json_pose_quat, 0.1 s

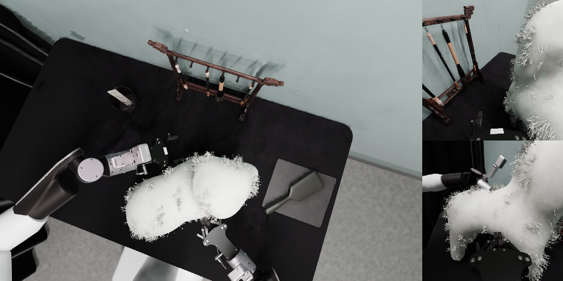R 381 -81 176, 47 88 5, 88 -47 1, 0. L 558 77 172, 51 -67 -54, -81 -59 -2, 64. Camera 570 -37 972, 6 2 -100, 35 -94 0
{"right": {"position": [0.381, -0.081, 0.176], "rotation": [0.369, -0.589, -0.357, -0.624], "gripper": 0.000}, "left": {"position": [0.558, 0.077, 0.172], "rotation": [0.208, 0.781, -0.401, 0.430], "gripper": 0.064}}

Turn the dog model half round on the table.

{"right": {"position": [0.359, -0.063, 0.183], "rotation": [0.353, -0.596, -0.331, -0.641]}, "left": {"position": [0.557, 0.044, 0.178], "rotation": [0.260, 0.737, -0.472, 0.408], "gripper": 0.068}}
